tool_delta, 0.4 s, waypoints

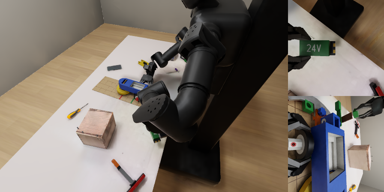R -1 814 829, -33 48 -81, -91 5 41, 72. L 54 744 450, -3 100 7, -95 0 -32, 40. Camera 851, 0 73 68, 100 0 0

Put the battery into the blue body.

R500500500500500500459 L480507482500489450460
